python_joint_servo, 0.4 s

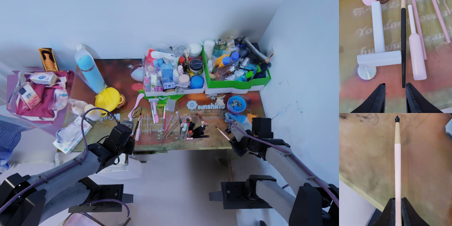R joints -3 65 20 -24 -18 -38, 209 -272 33, 35 28 -89, 61 -79 -1, 6. L joints -35 69 20 -11 -11 -19, 225 192 40, 51 -12 -85, -23 -97 0, 20. Camera -23 13 854, 42 -1 -91, -2 -100 0
right.servo_j([-0.060, 1.142, 0.349, -0.425, -0.307, -0.662])
right.gripper.move(0.006)
left.servo_j([-0.611, 1.205, 0.354, -0.197, -0.197, -0.326])
left.gripper.move(0.020)

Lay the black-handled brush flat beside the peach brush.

right.servo_j([-0.085, 1.165, 0.290, -0.302, -0.375, -0.701])
right.gripper.move(0.000)
left.servo_j([-0.611, 1.204, 0.354, -0.197, -0.197, -0.326])
